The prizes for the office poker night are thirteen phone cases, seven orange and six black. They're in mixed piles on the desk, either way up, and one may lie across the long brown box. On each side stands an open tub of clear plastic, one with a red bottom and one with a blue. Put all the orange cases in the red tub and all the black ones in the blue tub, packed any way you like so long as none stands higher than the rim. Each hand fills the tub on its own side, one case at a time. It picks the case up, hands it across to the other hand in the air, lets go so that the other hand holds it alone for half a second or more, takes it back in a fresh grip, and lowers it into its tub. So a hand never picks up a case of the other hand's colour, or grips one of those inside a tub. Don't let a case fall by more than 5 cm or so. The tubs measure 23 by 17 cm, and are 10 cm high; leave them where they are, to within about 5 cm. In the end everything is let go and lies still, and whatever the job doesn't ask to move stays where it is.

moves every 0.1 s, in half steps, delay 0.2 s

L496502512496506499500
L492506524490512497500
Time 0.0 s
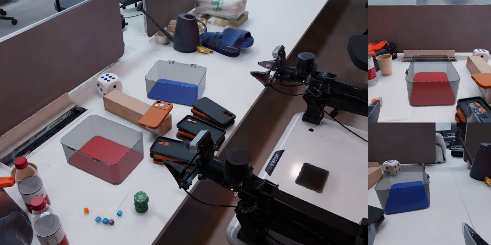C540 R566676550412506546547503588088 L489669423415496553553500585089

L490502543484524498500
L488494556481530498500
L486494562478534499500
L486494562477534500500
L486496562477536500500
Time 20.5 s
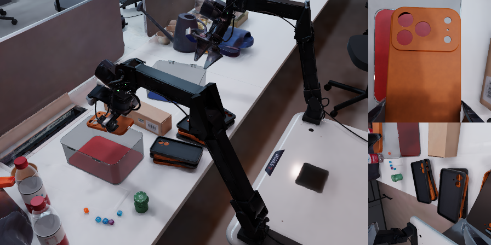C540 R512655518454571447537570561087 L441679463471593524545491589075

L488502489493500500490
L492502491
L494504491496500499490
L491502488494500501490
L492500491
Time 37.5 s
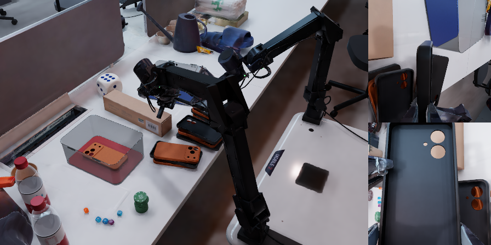C540 R507681493422561483539568562081 L490676497524569568535428560012

L500506503501502498488
R498498496499498502514 L499504502
R500498497499498502508 L497502500
R498498499499498502506
hold
R503504502 L502502504
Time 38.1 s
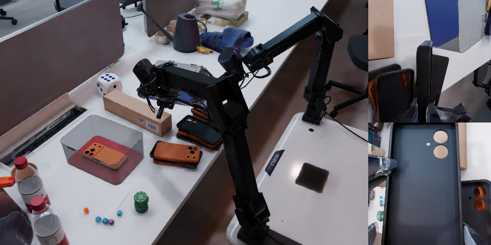C540 R507681492422560481538569562087 L489676496524569568534428560012

R502502504 L502502504
R502502501
R502504501
R503504502
R502502501
hold
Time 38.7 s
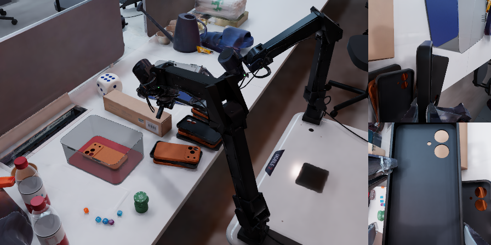C540 R507681492422560481538569562088 L489676497525569568535428560012

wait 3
R502504504501502498500
R505506506
R504506505
R504506505
R504506505
R502506507
R502506507
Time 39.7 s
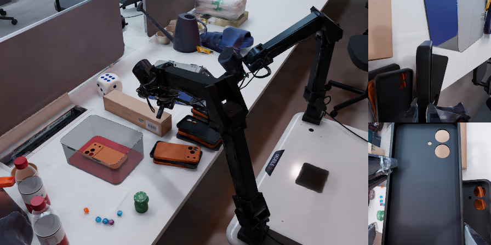C540 R507681492422560481538569562088 L490676497526568568535427559012

R504506505
R504506505
R504506505
R504506505
R504506505
R502506504
R502504504
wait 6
R490500507498498496500
R480500513496494492500
R479500512497492490500
R484506508498490489500
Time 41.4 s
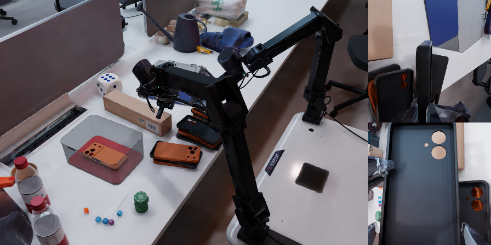C540 R505681494423561481539569561088 L490677497526568568535427560012

R494508498499492492500
R501506496498496496500
R502504494498498499479
R500504493498498499479
R501504496500498497487
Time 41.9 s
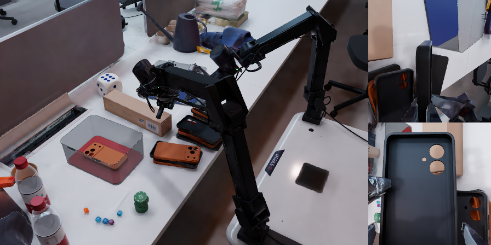C540 R503681496426563478540568562081 L490677497526568568535428560012

R501504496500498497488
R502506494500498497488
R502506494 L498500499500500500538
R501504496 L498500499500500500538
R501504496 L501500498500500500529
R501504496 L501500498500500500509
R498502513504496495490 L496484482500500500540
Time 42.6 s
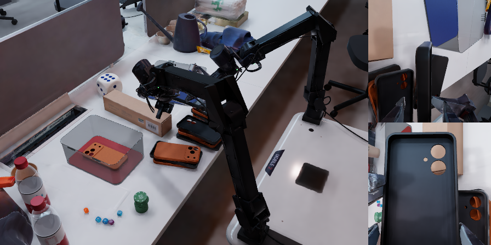C540 R503681496426564479540567562080 L489676497525568569535427559048

R495502534510494493490 L489468464498500499539
R493500540512492491490 L488452449498500499525
R495502536510492493490 L493446442500502500506
R497504530509492492490 L497448440
R500504517508492493490 L501462456
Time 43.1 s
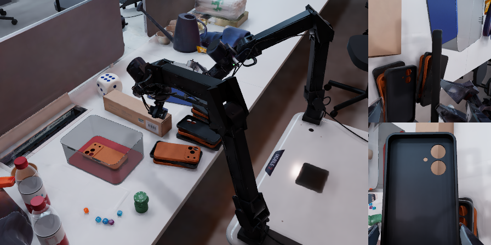C540 R502681504429568482542561567080 L486669489524569569534428561087

R497502520508492493490 L505466454498502499500
R495502526508492493490 L506460445
R496502535509494492490 L503452435497500498500
R495502544513492490490 L505458444
R494502551516490489490 L509470454
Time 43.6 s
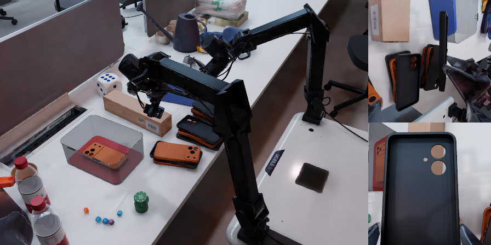C540 R501681513434573485542553574080 L484658475522570568534429562087

R495502554517490488490 L510484473
R495504554517490488490 L510492487
R496504555517490488490 L510496497
R495504556517490488490 L508496499
R495504556517490488490 L507496500
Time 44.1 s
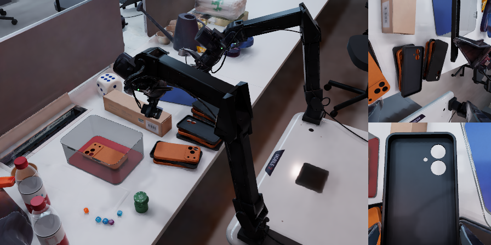C540 R499680526440579491541541581080 L484655471523570567534430562087

R495504556517490488490 L507496500
R497504558518490486490 L508498499
R497504558518490486490 L508500499
R498504556517490488490 L508500499
R498504556515492486490 L508500499
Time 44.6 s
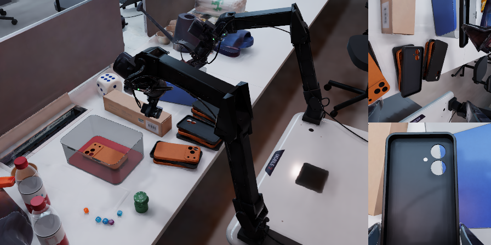C540 R497679541447584499539525589080 L484655471523570567534429562087

R496502552515492486490 L508498499
R497504548514492488490 L508498499
R501506538511492488490 L508498499
R500504533510494490490 L507498500
R500504530509496492490 L508498499
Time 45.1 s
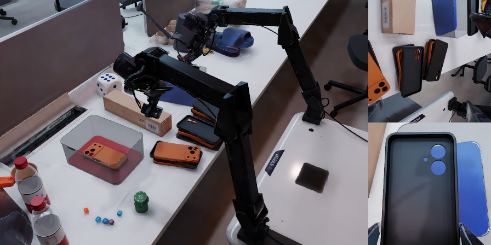C540 R495679554453588507535511593080 L484655471523570567534430562087

R500504527508496493490 L508498499
R501504518505496494490 L508498499
R500504513504496495490 L508498499
R502504511504498495490 L508498499
R501504506 L506500499
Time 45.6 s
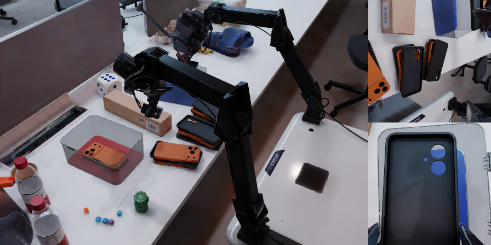C540 R494679560456589512533504594080 L484655471523570567534429562087

R501504508501498496490
R500504510501498496490
R501504506
R502504507501498496490
R502504511504498495490
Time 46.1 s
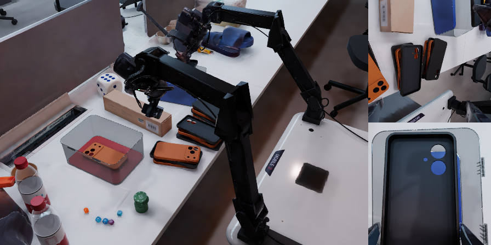C540 R494679562457589513531501595080 L484655471524570568534429562087

R502504507
R503506502
R502504497
R502504497
R502504497
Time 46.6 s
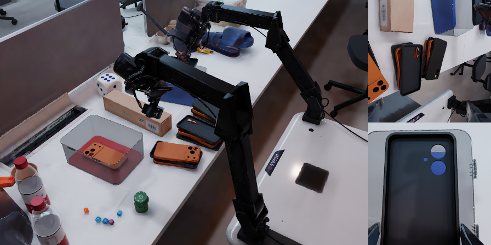C540 R494679564458590515531499595080 L485655471524570567534429562087

R502504497
R502504497
R501504496
R500504497
R501504498
R500502497
R500502497
R502502497
R502504497
R501504498
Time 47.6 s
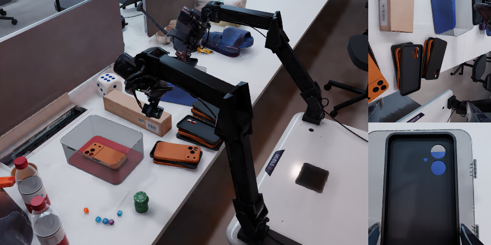C540 R494679564458590515531499595080 L485655471524570567534429562087

hold
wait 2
R495518496496498495490 L503510500496494505500
R492536494494498491490 L505524496490490510500
R496558492494498488490 L502540497482484521500
R497564490494498488490 L499554494475478526500
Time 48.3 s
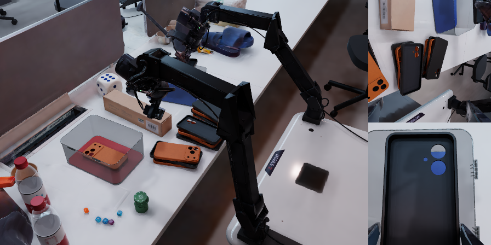C540 R493682565460591514531499595080 L487657470522572566534431564087

R496564492496498492490 L498560493473476530500
R496564492496498495490 L493560492473474530500
R496564495 L493558492474472531500
R494562495497498498490 L493556492474472531500
R494554495 L493556492476472532500
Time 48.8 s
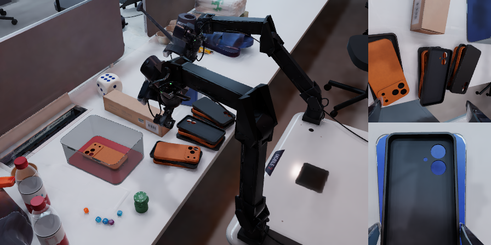C540 R494697564467594511530499595080 L490671468498587550535454581087

R495548496497498498490 L493556492475472534500
R498538496 L494554491475472534500
R499532494 L494552491475472534500
R498518496 L492546491478474529500
R501510496 L490542493481476526500
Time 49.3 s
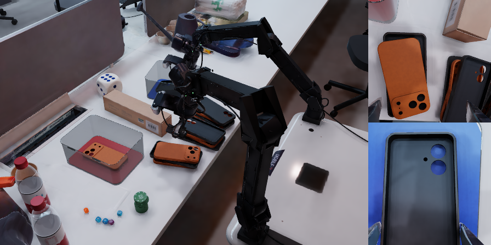C540 R493707564469594510529499596080 L493686466471591528529481594087

R504508495497500498514 L490536493485478524500
R504508495497500498509 L490532493487482520500
R504508495497500498506 L490528493490484517500
R504506495 L489528494492488514500
R502476497500500500500 L490522497496490512500
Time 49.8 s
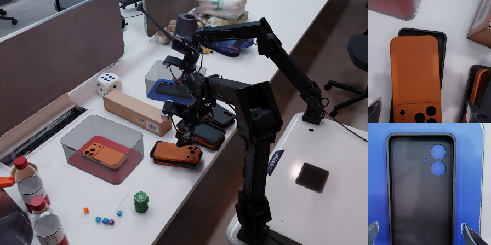C540 R493708564468594510529500596087 L494696465456589512520497598087

R502444497500500503500 L490516497497492510500
R500452497 L488506499498494509500
R500444497501500506500 L488506499498496506500
R500440497501500506500 L488506496498496506500
R501436496502500507500 L488508496498496506500
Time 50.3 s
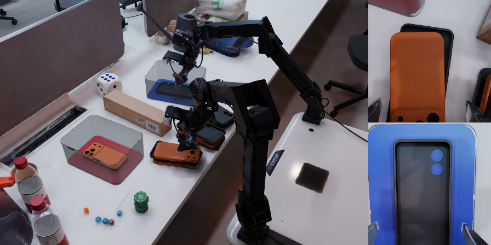C540 R493699564467594510529500596087 L495699465454588510518498598087

R502442497501500506500 L488506496498496506500
R501454496502500504500 L490504497498496506500
R501464496 L490504497498496506500
R502470497500500503500 L490504497498496506500
R502474497 L490504497500496507500
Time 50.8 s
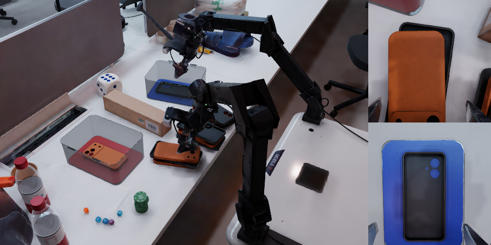C540 R493689564464593511529499596087 L495700465454588510518499598087

R502480497 L488504496498496509500
R500476497 L490504497497496508500
R501480498500500503500 L490502497498496506500
R502488497 L490502497498496506500
R501492498 L490500497500496507500
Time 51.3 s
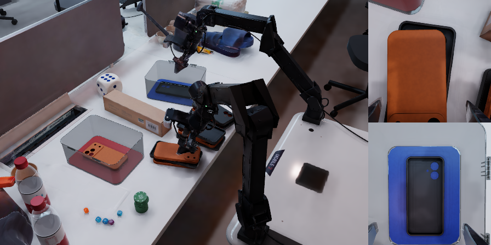C540 R493684564462592512529499596087 L495702465454588509518499598087

R500490497 L490500497498496506500
R500494497 L490500497498496506500
L490498497498496506500
L490498497498496506500
L490498497498496506500
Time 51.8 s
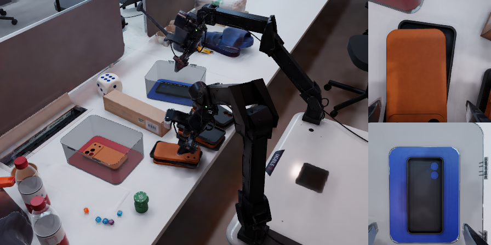C540 R493683564462592512529499596087 L495702465454588509518499598087

L490498497498496506500
L490496497500496507500
L492496497
L496498499
L496498499
L496498499
L496498499
